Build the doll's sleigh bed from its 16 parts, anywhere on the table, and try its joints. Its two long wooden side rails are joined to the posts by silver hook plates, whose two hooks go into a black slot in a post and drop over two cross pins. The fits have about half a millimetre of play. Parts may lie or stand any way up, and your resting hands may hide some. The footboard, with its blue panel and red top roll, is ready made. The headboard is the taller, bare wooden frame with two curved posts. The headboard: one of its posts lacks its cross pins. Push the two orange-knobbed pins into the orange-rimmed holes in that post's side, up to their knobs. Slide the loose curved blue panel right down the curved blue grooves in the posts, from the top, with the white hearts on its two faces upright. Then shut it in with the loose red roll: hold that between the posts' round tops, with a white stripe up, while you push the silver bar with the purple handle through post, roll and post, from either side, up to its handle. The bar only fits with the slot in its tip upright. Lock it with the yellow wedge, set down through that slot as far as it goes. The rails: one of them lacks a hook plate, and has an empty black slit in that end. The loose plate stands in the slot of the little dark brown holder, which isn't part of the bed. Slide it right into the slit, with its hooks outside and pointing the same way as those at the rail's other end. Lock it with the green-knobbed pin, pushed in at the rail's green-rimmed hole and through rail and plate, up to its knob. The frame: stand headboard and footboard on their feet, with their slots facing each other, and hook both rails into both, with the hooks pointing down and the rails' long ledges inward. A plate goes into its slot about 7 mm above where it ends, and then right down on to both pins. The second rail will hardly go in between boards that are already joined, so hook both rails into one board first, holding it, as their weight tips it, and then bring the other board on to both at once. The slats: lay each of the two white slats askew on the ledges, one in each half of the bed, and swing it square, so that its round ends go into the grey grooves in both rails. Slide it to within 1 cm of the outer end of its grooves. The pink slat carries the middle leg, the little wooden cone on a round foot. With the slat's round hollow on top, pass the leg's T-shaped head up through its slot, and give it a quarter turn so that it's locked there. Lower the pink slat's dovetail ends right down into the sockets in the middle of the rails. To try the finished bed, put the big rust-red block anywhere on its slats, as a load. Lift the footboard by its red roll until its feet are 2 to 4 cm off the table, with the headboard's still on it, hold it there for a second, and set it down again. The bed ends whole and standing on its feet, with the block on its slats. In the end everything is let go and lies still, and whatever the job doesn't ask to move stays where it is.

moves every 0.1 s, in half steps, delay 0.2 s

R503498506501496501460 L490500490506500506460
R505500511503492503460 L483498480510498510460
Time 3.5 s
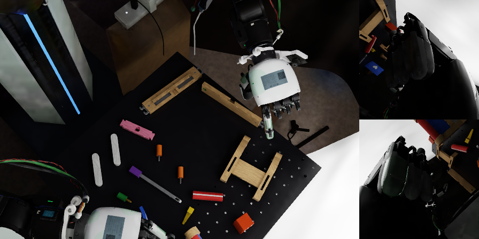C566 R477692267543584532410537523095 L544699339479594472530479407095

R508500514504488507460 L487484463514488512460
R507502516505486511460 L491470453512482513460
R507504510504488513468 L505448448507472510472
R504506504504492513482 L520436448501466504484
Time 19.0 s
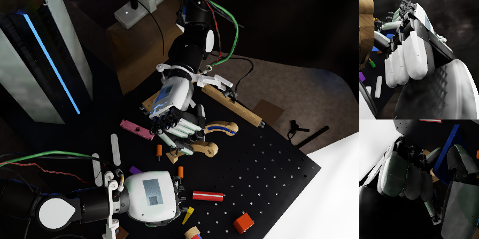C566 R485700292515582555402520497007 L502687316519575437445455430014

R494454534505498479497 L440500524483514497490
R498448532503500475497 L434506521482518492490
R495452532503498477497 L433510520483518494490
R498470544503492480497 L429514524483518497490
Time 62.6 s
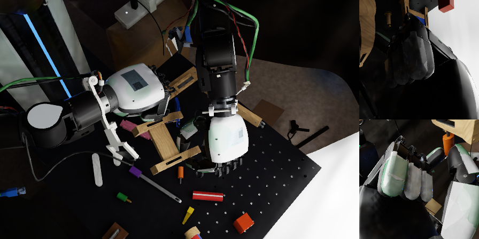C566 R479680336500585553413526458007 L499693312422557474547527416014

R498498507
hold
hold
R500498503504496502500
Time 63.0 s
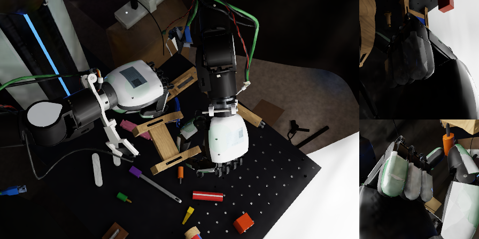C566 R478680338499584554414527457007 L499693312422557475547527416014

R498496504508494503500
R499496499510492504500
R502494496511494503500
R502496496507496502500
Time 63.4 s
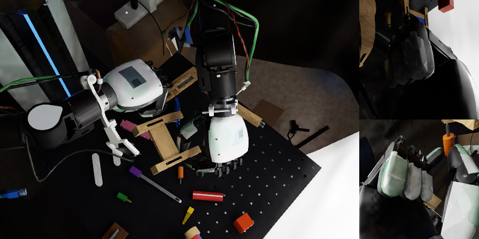C566 R477679338496582557415527455007 L499693312422557475547527416014

hold
hold
hold
hold
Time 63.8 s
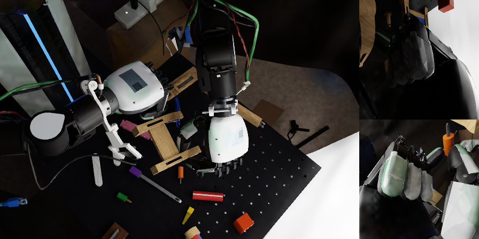C566 R477678338495580560415528455007 L499693312422557475547527416014

R504502496
R506504494
R504504496
hold
hold
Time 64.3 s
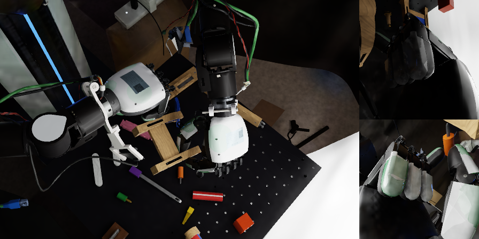C566 R478679337495580560416528454007 L499693312422557475547527416014

hold
R500502494
R500502492
R500502492
R502500496
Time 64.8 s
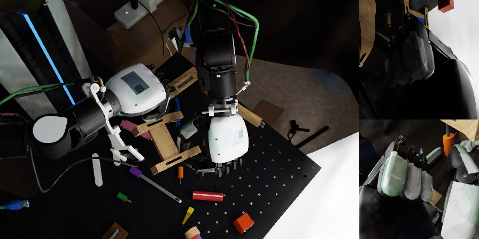C566 R478679337494580560416528454007 L499693312422557475547527416014

R500500500
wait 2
R499500501
R498500504
R500502500
R502502496
R504502493
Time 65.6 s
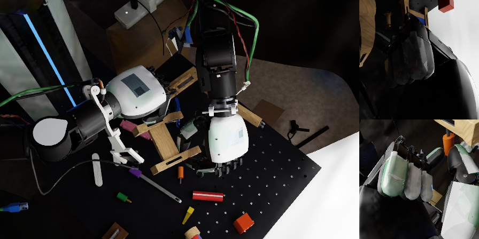C566 R478679336494580560416528454007 L499693312422557475547527416014

R506500492
R504502490
R503504489
R503504492
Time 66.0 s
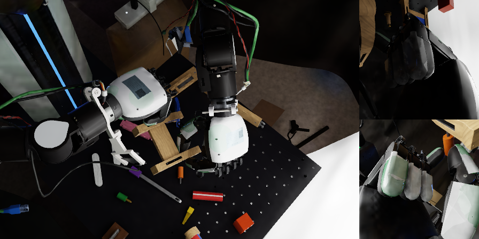C566 R479680335494580560416528454007 L499693312422557475547527416014

R502504496
hold
hold
hold
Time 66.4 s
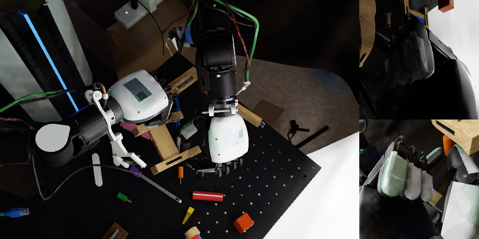C566 R479680334495580560416528454007 L499693312422557475547527416014

R503502494
R504502490
R505504487
R505504487
R505504487
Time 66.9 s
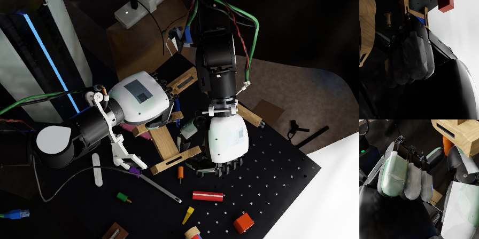C566 R480680333494580560416528454007 L499693312422557475547527416014

R506504486
R505504487
R505504487
R504504490
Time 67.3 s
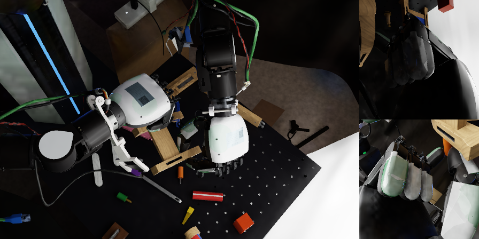C566 R480680332493579561416529454007 L500693312422557475547527416014

R503504492
R503502489
R503502489
R503502492
R503502492
R503502492
R502502493
R503502494
R503502494
R503502494
R500502494
R502502496
R502500496
R502500496
R502502496
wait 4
R500500497500502500523
R500500497500502500523
R499500499500500500516
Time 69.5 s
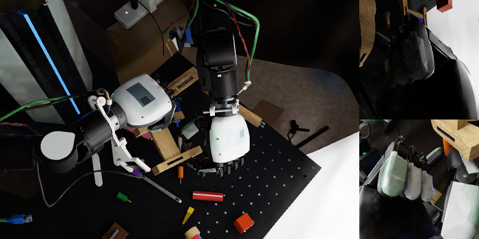C566 R480680332493579561416529453007 L500693312422558474548527416014

R494498508501496501510
R494498508501496501508
R496496510503496500506
R496496510503498500506
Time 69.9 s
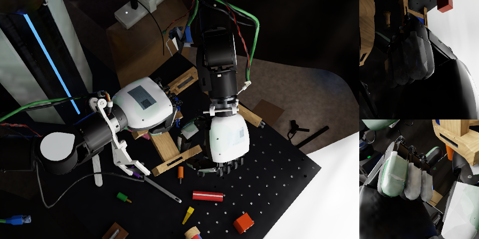C566 R481681331495580560415528455017 L500693312422557474547527416014

R497498508503498500505
R497498508501498501505
R498498507501498501505
R498498507501498499505
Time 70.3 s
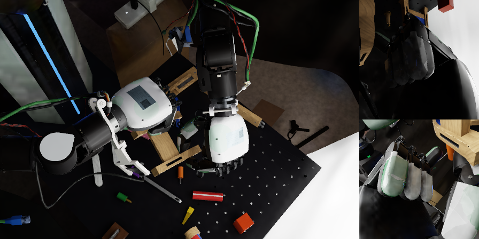C566 R481681330494580560415528455018 L500693312422557474547527416014

R498498507501498499505
R498498507501498501505
R500498506501500501505
R500496506501500499505
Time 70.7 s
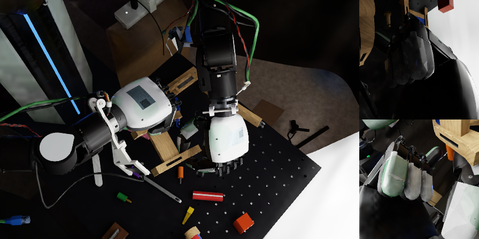C566 R481681330494580559416528454019 L500693312422557474547527416014

R500498506503498500505
R500500503501498501505
hold
hold
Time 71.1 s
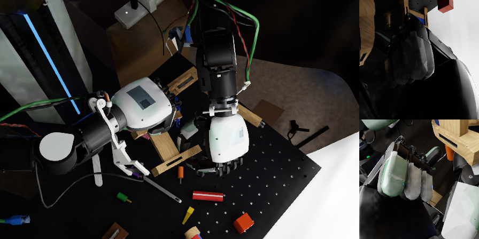C566 R481681330494580560415528455019 L500693312422557474547527416014

hold
R499500501500500500508
R499500501500500500508
R499500501500500500507
R500500500500500500506
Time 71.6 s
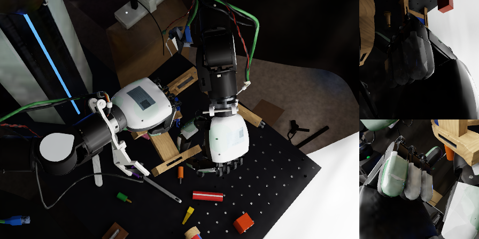C566 R481681330494580560415528454021 L500693312422557474547527416014

R500500500500500500506
R500500500500500500505
R500500500500500500505 L507516507507500504491
R500500500500500500505 L514532512515500510491
R501500499499500499505 L517546517521502516491
R500500500500500500505 L518554519524504519491
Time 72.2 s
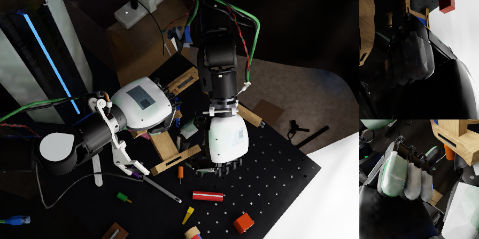C566 R480681331494580560415528454023 L500694312421556477546529416014

R500500500500500500505 L510546513518508524491
R500498500500500500505 L503536506511512529491
L500520492499514528491
L503512483491514525491
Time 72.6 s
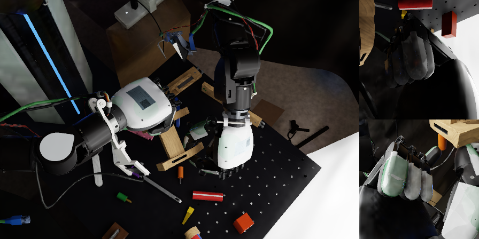C566 R481681331494580560416528454023 L502701316413547489535544417014

R491498511 L509498472478512521491
R484496521 L512492466471510516491
R492500524499504499500 L526472478472508505491
R504506518497506497500 L534456489475510494491
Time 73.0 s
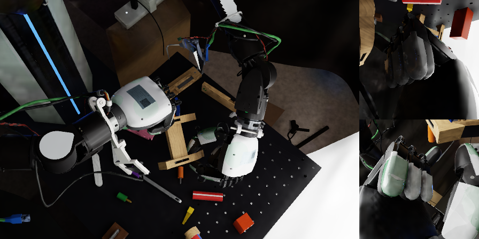C566 R480681332494580559415528454023 L503701313406533494519538409014

R504506510 L527462496485506495491
R520516498494510500500 L527452508489508491491
R540522484490516498500 L531448523491514481491
R544524483490516498500 L531440526491514481491
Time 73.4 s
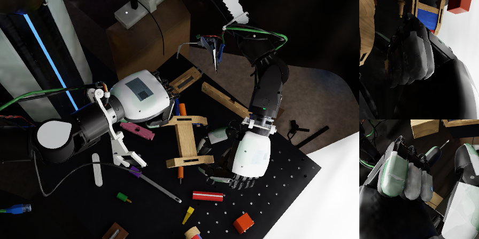C566 R481681334498581558414528457023 L509695311407535496514524404014

R543528484489516500500 L536436529489510483491
R544534480484520498500 L539440538491512481491
R547540469482522498500 L537438545492514483491
R543544456479526501500 L531438553493516484491
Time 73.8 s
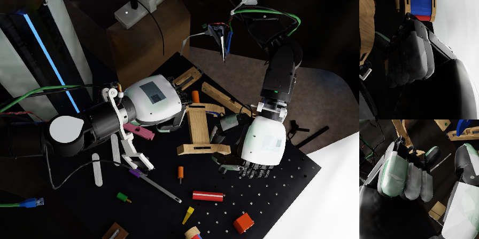C566 R488685333504584554411527463023 L516687314413550500510516402014

R541548444477528502500 L527442560493518484491
R541548433474532502500 L524446566496518484491
R528534431482528501500 L507466554500516494491
R523534423480530502500 L504470560502516496491
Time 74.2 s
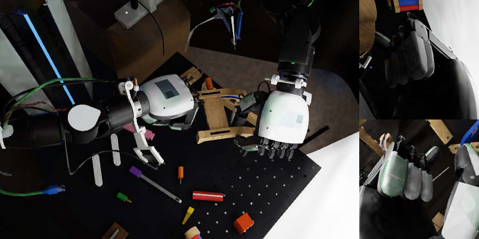C566 R494691335507588546409525467024 L526676320424564499508508401014

R520536431480530505500 L520474561502514487491
R521540447480528505500 L527466569500516483490
R511530451486522505500 L516476554500510492490
R506528478489512505500 L526476542495502489491
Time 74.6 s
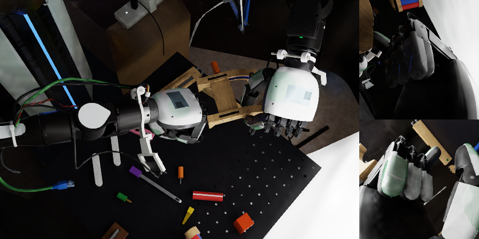C566 R499698325512594533404520478024 L530670330430571506499508400014

R504532493487510507500 L533476555496504484491
R505538487484514510500 L537470562495506483491
R499542484483516511500 L528478573493504484491
R496542484481514512500 L515488580493500484491
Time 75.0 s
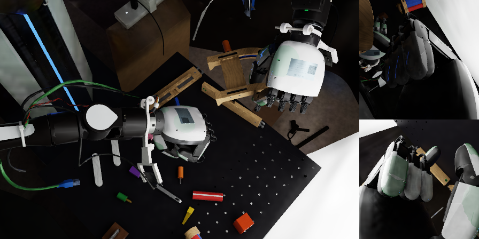C566 R500704317512597521402514488024 L535666339438578509495507400014

R495540489483512511500 L507494582493502487491
R495536491486510511500 L494502583492500488491
R493536493487508510500 L482508583489496488491
R493536493487508510500 L474512583489496488491
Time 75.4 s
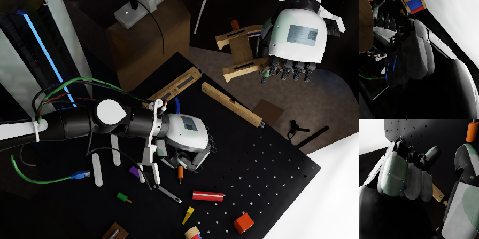C566 R499711313506600508400506496024 L538663352448585507494504400014

R494534497491506505500 L464516578488496487491
R497532503 L454522574488496487491
R498532504500500503500 L446522571488496487491
R499522501 L466516549492496494491
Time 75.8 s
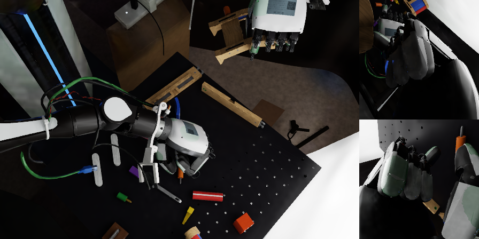C566 R498717311502600500400502501024 L533665365457590500494498400014

R500510500 L459518539492494494491
L448520538490492490491
L437518538489494488491
L464522520496488496491
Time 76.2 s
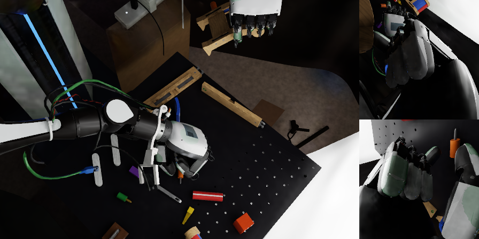C566 R497720311500600500400500501024 L526667373464593494497492400014

L493524501503482503491
L530530485510476507491
L551536476514476509491
L559536469517478509491
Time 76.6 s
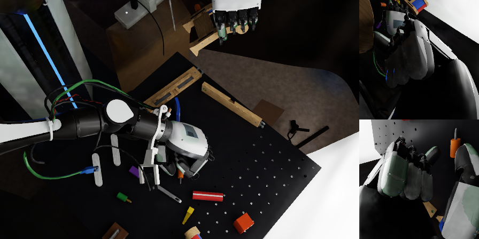C566 R497720311500600500400500501024 L520670375466593488505489401014

L552538470517482506491
L537534470511488503491
L527532477508490503491
L522528482508492503491
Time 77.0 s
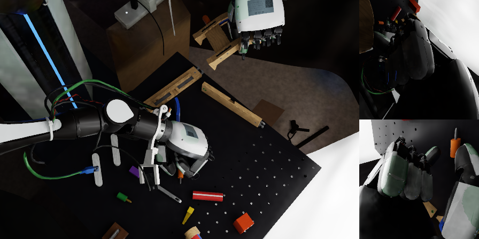C566 R497720311500600500400500501024 L530676371463592490521498402014

L519522488507492502491
L513518488504494502491
L510516490
L509516495504496502491
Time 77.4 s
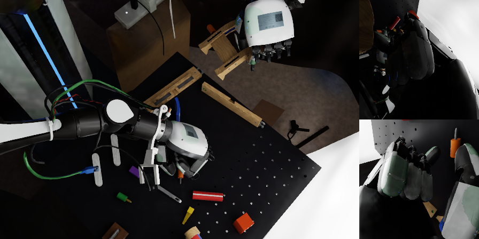C566 R497720311500600500400500501024 L534681368462592491527502404014

L509516495504496502491
L509514495504496502491
L509514495
L504510496
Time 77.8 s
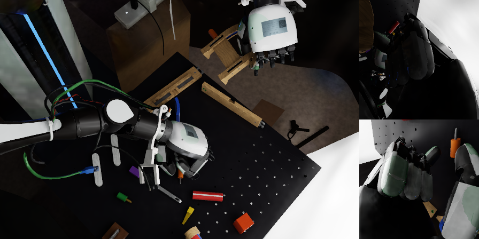C566 R497720311500600500400500501024 L536683366461592492529504404014

L501506499
hold
hold
hold
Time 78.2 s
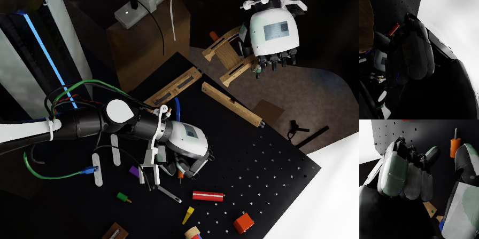C566 R497720311500600500400500501024 L537684366461592492530505405014

R500512503500502500500
R500520506
R497524506
R497522506499502501496
R498518504
R500514503
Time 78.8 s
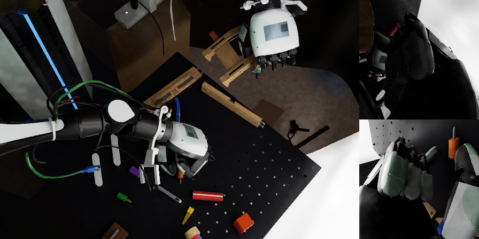C566 R498723312501600500400501502024 L537685366461592492530505405014

R498512504
R500510503
R500510503
R499510501
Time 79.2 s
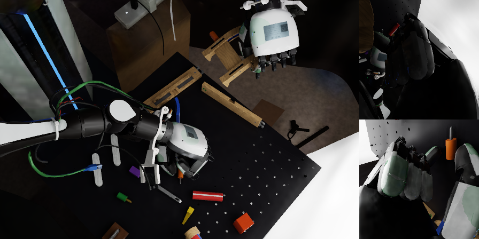C566 R498725313501600500400501503024 L537685366461592492530505405014

R497510500501500501494
R497510500501500501494
R497510500501500501489
R497510500500500503490
